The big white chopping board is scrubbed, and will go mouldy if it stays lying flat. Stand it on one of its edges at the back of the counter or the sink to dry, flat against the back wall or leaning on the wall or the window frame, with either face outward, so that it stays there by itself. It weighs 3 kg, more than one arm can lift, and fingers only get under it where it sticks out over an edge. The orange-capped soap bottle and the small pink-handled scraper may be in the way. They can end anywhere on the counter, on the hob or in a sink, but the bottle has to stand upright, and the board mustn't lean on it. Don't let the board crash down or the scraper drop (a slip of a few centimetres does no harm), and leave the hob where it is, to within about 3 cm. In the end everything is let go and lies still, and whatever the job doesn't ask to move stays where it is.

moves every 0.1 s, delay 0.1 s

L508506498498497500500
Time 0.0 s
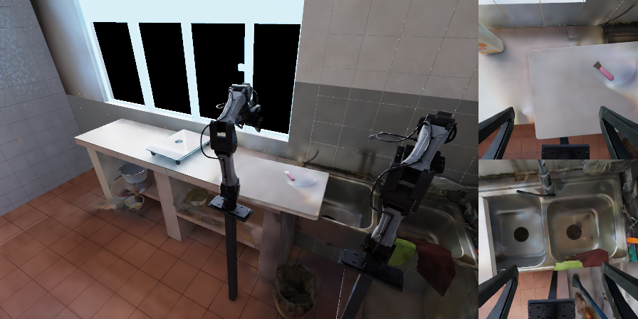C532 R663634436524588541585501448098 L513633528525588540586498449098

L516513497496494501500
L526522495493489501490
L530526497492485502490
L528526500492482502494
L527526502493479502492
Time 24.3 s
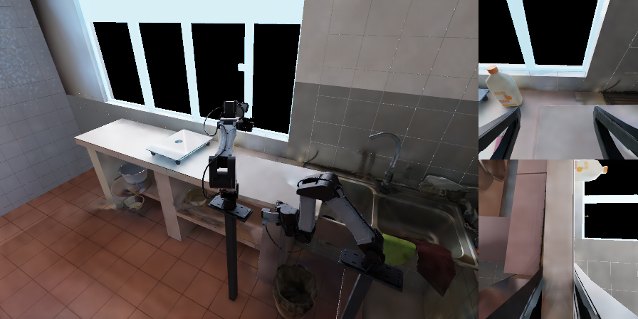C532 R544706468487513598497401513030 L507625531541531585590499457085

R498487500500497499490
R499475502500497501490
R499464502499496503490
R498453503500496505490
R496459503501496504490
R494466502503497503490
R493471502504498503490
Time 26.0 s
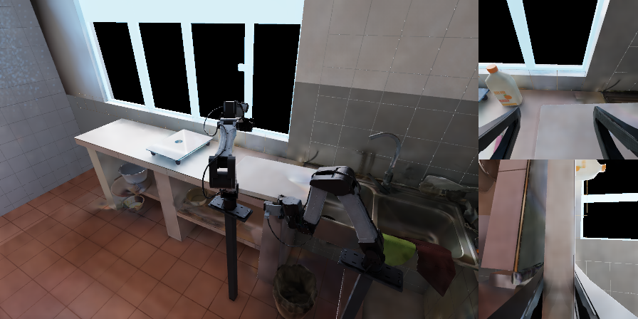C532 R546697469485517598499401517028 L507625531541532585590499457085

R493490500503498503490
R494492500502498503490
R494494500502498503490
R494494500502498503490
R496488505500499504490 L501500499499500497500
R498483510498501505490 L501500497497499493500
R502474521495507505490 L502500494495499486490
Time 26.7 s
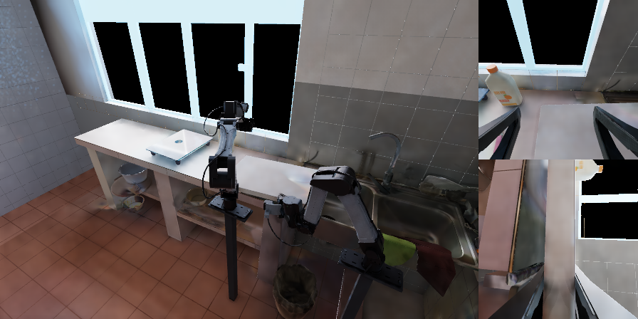C532 R546695469485516598498401515027 L507625531541532585590498457085

R506468530492514505490 L503500491493499481490
R506474529493514504490 L504500493494499483494
R513476532492517504490 L505499492494500481492
R523476535492521503490 L506499492493500479492
R526480531493521502490 L506499493494500482500
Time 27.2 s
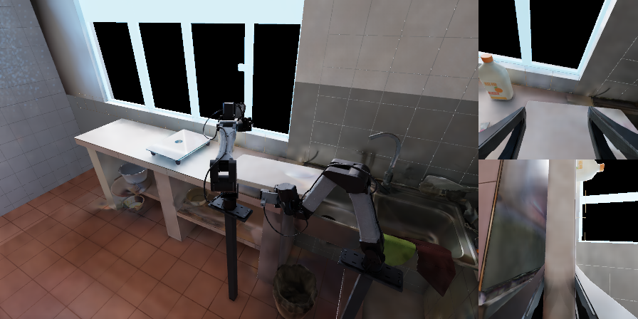C532 R541686476486523596502403524028 L507625528543530585590480461070

R534480535492520502490 L506496493495500480493
R542479538492520502490 L506495492495500478493
R542483534493520502490 L505495494496501482500
R545481538492521502490 L505491494497500481492
R548480539491522502490 L506489494497500479492
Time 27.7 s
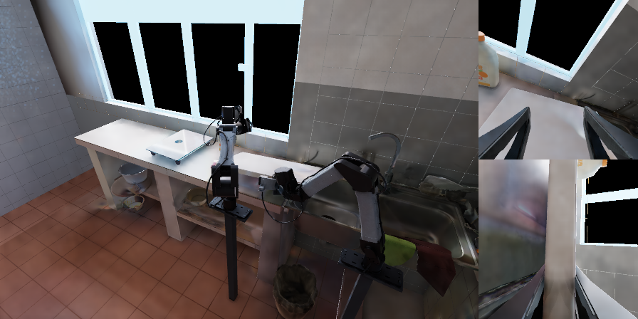C532 R541677486485532594506406533028 L508626524547527584584457467058

R547483534492522501490 L506490495498501482500
R551481535491522502490 L505490495497500480492
R553479536490523502490 L505489495497500479492
R551482531491523501490 L505489496499500482500
R554479531489523502490 L505488495499500481492
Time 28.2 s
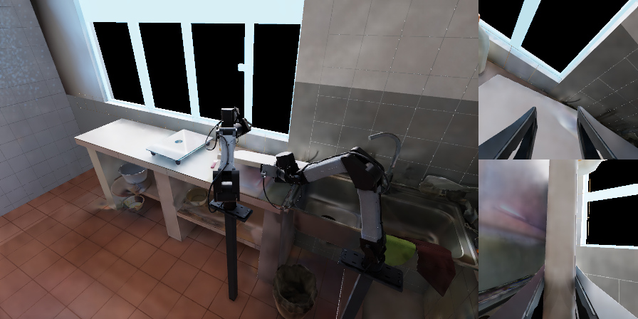C532 R543668496484540590509410542028 L509627521550523584573437473047

R555476530488523502490 L505488494498500479492
R553480526489523502490 L504488495499500482500
R555477526488524502490 L504488495499500481493
R555475527487524502490 L504487494498500480493
R552480524488524501490 L504488495499500483500
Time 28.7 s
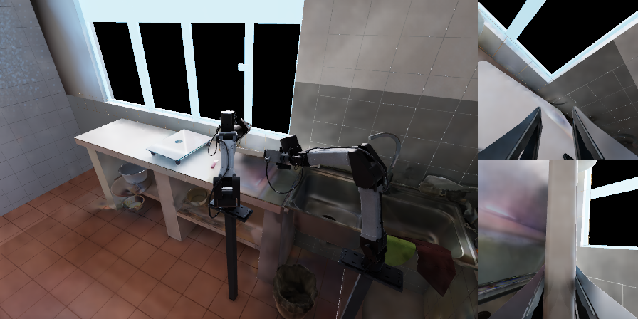C532 R547659503481549585514416552028 L509626519552518584561423479035

R551480526489524500490 L504487494499500481492
R548479528490523499490 L504488494498499479492
R543483525492522499490 L504489495499500483495
R545484527493522498490 L503487495499499483492
R545485526494522498490 L503487496500499484492
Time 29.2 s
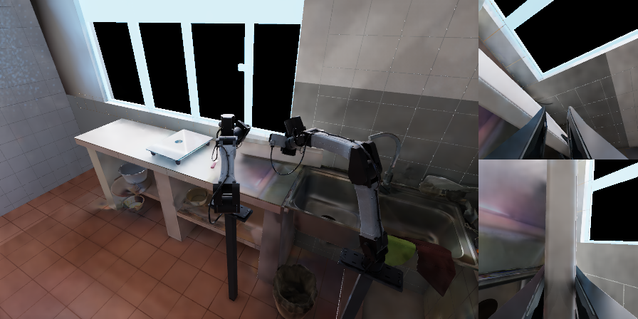C532 R552649510481560578519424563027 L510626517552512584543411486024

R545484527495521498490 L503488496500499484500
R544488524496521497490 L500489498500498487500
R543490522497521497490 L499488498500497487493
R542491520497521497490 L499488498500497486493
R541491519498521497490 L500489497500498486500
